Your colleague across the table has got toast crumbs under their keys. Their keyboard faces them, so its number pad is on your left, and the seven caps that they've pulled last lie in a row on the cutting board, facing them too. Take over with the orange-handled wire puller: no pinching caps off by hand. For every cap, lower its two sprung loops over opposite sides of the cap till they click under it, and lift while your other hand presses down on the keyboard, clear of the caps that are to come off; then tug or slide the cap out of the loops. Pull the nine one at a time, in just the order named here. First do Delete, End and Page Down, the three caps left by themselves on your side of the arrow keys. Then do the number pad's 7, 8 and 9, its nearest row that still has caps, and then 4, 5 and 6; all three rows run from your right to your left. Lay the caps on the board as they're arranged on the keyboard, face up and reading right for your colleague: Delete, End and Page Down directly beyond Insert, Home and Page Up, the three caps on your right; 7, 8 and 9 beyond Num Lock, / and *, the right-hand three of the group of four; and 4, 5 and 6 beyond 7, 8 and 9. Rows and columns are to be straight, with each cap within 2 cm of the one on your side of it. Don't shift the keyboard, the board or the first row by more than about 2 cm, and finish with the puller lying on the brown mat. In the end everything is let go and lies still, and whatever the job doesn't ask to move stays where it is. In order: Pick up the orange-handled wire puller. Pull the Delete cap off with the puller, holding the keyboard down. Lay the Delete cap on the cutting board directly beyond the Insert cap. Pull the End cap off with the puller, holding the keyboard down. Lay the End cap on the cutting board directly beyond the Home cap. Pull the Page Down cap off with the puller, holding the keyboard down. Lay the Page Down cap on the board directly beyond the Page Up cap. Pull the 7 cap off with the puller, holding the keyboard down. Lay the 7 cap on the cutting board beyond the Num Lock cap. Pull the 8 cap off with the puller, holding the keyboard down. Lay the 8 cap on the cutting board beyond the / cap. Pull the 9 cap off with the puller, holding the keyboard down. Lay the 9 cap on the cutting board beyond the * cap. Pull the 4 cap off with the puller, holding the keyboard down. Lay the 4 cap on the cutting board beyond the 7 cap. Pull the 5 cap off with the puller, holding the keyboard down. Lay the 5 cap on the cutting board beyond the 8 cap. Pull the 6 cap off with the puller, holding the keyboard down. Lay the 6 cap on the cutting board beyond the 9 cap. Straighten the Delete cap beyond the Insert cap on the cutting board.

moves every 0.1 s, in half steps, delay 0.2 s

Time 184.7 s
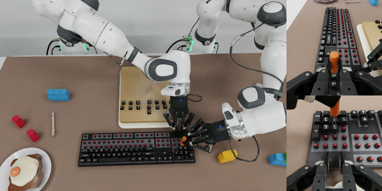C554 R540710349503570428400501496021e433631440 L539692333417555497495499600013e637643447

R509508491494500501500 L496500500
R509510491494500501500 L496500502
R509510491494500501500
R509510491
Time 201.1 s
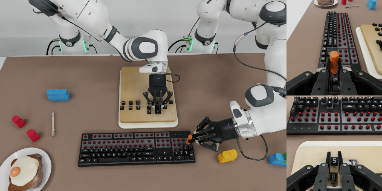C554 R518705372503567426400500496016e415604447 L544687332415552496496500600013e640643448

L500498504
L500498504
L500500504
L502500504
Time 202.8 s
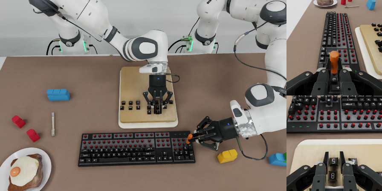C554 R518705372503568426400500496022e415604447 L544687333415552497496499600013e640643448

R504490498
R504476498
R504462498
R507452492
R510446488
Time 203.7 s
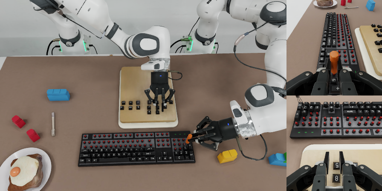C554 R520698371503567426400500496022e416602448 L543687333414551497496499600013e640644448

R550504448 L499502498
R558514442 L499504498
R563522435 L499508498
R564526432 L499512498
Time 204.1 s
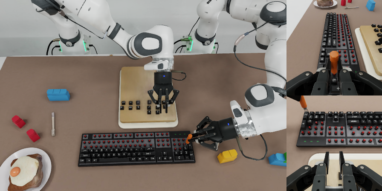C554 R526694364504566425400500494022e419606447 L543687333414551497496499600013e640644448

R562526431503502501500 L499514498
R558526433 L500516500
R551530436 L500516500
R546532439 L502518499
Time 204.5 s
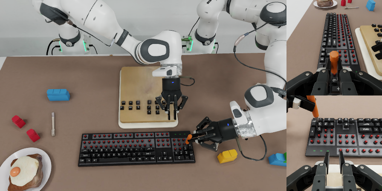C554 R535695356505567426400501493022e425614443 L543688333414550497496499600013e640645448

R538542447 L502518499
R530550453501506502500 L502518499
R521556462501506502500 L502516499
R513558469 L502518499
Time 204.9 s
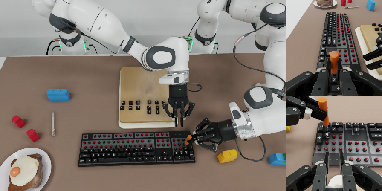C554 R540699351505568426400501493022e430622442 L543689333414550496496500600013e641646448

R507544474 L500518500
R503538479 L500520500
R501532479 L500520500
R500526482495502503500 L500520500
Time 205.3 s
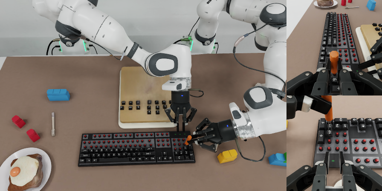C554 R541704350505569427400501494022e433627441 L543689333413550496496500600013e641646448

R500526482 L500522500
R501524484 L501522502
R501524484 L502520499
R501522484 L502516499
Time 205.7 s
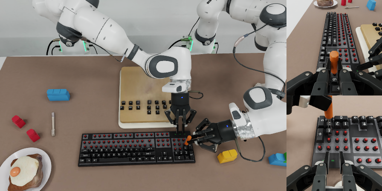C554 R541707349504568427400500494022e433628441 L543690333413550496496500600013e641646448

R503522483 L501510497
R503522483 L501506497e492488497
R504522485 L501506497e492488497
R504522485 L501504497
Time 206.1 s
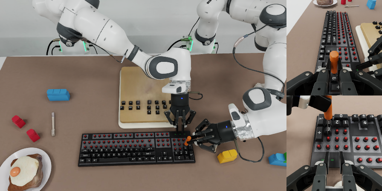C554 R541708349504568427400499494022e433629441 L543692333414550497496499600013e641647448

R504522485
R503522483 L501502497
R503520483 L501500497
R503518483 L499500498
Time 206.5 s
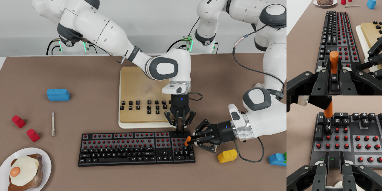C554 R541709349504568427400499494022e434630441 L543692333413550496496500600013e641646448

R504516485
R504516485
R503516487
R503512492
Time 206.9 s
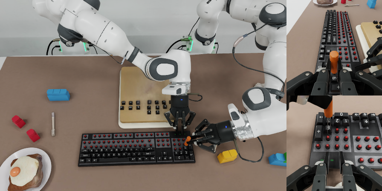C554 R541710348504567426400499494022e434631440 L543692333414551497496500600013e640645448

R501510497
R499510503
R497510504
R496510504
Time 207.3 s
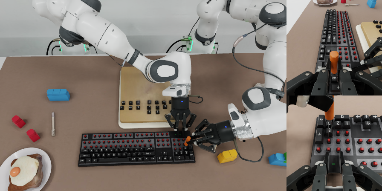C554 R542710347504566425400500495022e435633440 L543692333414551497496500600013e640645448

R496510506
R496510506
R496510506
R496510506
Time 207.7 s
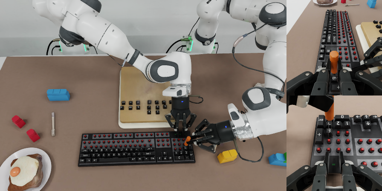C554 R542710347504566425400500495022e435633440 L543692333414551496496500600013e640645448

R496510506
R496510506
R496510506
R496514506
R496518504
R496522506
R496526506
R496526506 L502494499
R496526506 L500490500
R496526506 L501480502
R496526506 L501472502
R496526506 L499460503
R496526506 L497450504
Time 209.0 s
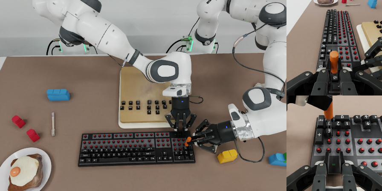C554 R542710347504566425400500495022e435633440 L544691332414551496495500600013e640644448

R496526506 L497446504
R496526506 L496442504
R496520506 L492450506
R496516506 L489462510
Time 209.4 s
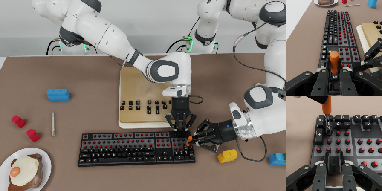C554 R542710347504566425400500495022e435633440 L544688332415552495495501600013e640643448

R496500506504500500534 L481470516506502504490
R496484506504500500534 L474476520506502504490
R496466502504500500533 L469478531506502504490
R494448496504500500521 L465480542504502504490
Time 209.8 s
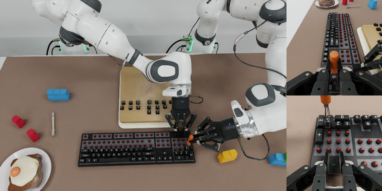C554 R542710347504566425400500495035e435633440 L544686331415552495495502600013e639641448

R491450496504500503509 L470480542
R489450487 L476480546
R487456484504498504500 L484478548
R487458484504498504500 L489478550
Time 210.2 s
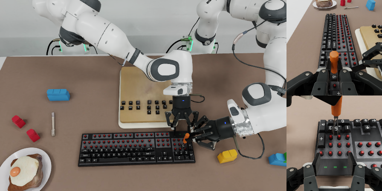C554 R542706345504566425400501496056e435633440 L540686334415552497497501600013e640641448

R488464490504498504500 L493478544
R491472491504498504500 L495478538
R492478493505498502500 L493476535
R493480490505498502500 L492476533
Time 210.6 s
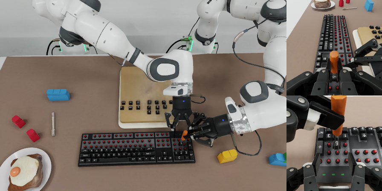C554 R542703342503565424400501496056e435633440 L540686337414551497497501600013e641641450

R494484487505498502500 L491476531
R496486491506496504500 L493478530
R496488493506496504500 L492478529
R499488494505496502500 L493478526
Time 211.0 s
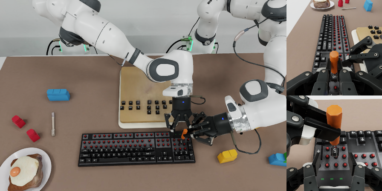C554 R541702340503565424400500497056e435633440 L539686338414551497497501600013e642641450

R501486497505496502500 L493476526
R503486501505496502500 L492476524
R504484503505496502500 L494480523
R505484506504496500500 L495490521
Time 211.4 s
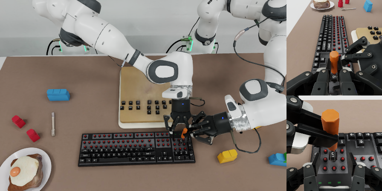C554 R540703338502566424400500497056e435634440 L539684339414551497496500600013e643640451

R505484506504496500500 L496498513
R505484506504496500500 L496502504
R504484504
R504486503 L497500495
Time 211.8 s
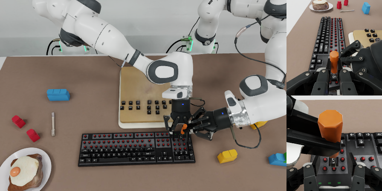C554 R540703339502567425400500497056e435634440 L539683342414551497496500600013e644639453

R501488502 L499500494
R499492503 L499500494
R498492501 L499500494
R496494502 L499500494
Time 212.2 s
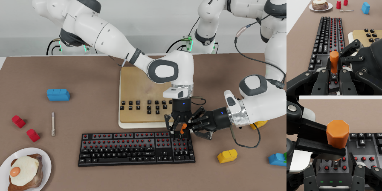C554 R541701339503567426400500496056e435634440 L539683342414551497496500600013e645639453

R496496502 L499500494
R495498503 L499500494
R495502503 L499500494
R495502503 L499500494
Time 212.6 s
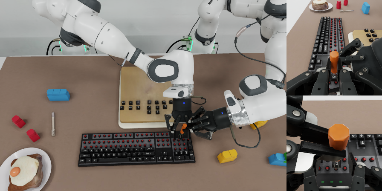C554 R541701339503567426400500496056e435634440 L539683342414551497496500600013e645639453

R496502502 L498500496
hold
hold
R496500502500500500460
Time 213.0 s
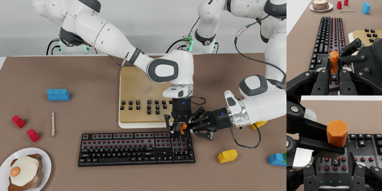C554 R541701339503567426400499495056e435633440 L538683341414551497496500600013e644639453

R496498500500500500460
R494498501500500500460
R495498498502500499471
R496500500502500499486
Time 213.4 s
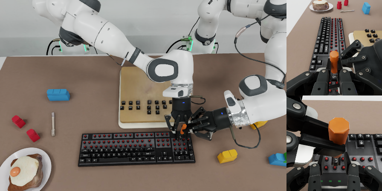C554 R540701339503567426400499495020e434633440 L538683341414551497496500600013e644639452

R497500499500500500495
R497500499500500500495 L500496500
R499500498500502500495 L502488499
L502472499
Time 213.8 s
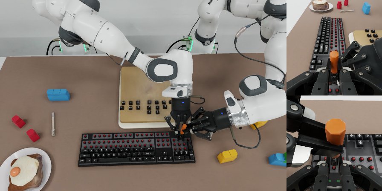C554 R540700339503567426400499495016e434632440 L538682341414551497496500600013e644639452

L502458499
L501454502
R500506500 L501448502
R499512503 L502448504
R499518503 L500446504
R499520503 L500444504
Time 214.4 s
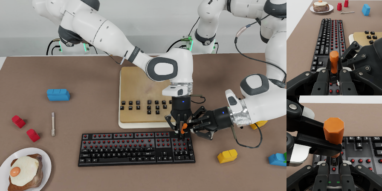C554 R540698339503566425400500495016e434631440 L539680340414550497496500600013e644638452

R497524504 L500442504
R498526505 L500444504
R498530505 L500442504
R498528505 L501448506
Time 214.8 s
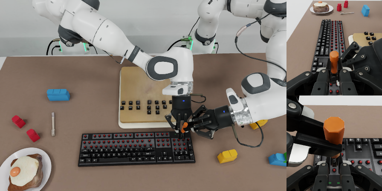C554 R540698339503566425400499495016e434631440 L538676340413550496496500600013e644637452

R500514500 L504468509
R503500496 L505482511
R504492496 L505488511
R504488496 L505490511
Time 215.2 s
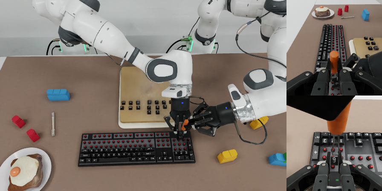C554 R539702340503568426400499495016e434632440 L538671340413550496496501600013e643636453

R504490496 L505492511
R504492496 L505492511
R504496498 L506492508
L505494506
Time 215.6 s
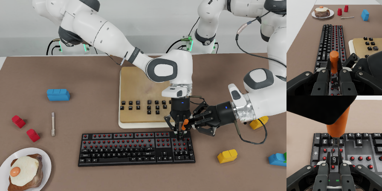C554 R539700339503567426400499496016e434632440 L538671340413550497496500600013e643635453

L506498504
L504502503
R502504499 L502504504
L501506502
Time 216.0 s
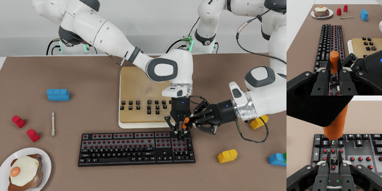C554 R539700339503567426400500496016e434632440 L539670341414551497496500600013e643634453

L499506503
L499504503
R504498498 L496502502
R504498498 L496500502
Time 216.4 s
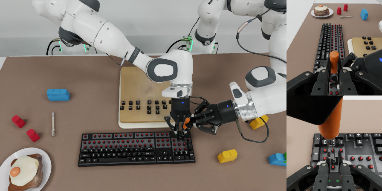C554 R539701339502568426400500496016e434632440 L539670341414551497496499600013e643634453

L496500502
hold
hold
hold
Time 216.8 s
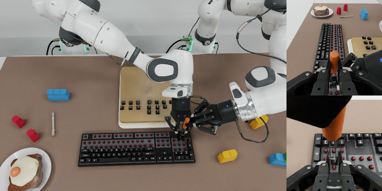C554 R540701339503568426400500496016e434633440 L539670341414551497496499600013e643634453

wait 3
R498498501 L500498500
R499498503 L500496500
R497498508 L502492504501498497490
R497496513 L504490507504496496490
R495490521 L508486516510490488490
R492484529 L513486525515484481490
R488480538 L520488535522478473490
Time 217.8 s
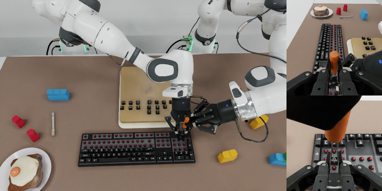C554 R540700340503567426400499496016e434632440 L539669342414552497494497600013e644631455

R480474546 L527492545525474465490
R471472553 L532498551529470459490
R463472559 L535504556529470456490
R452478564 L539510559531468455490
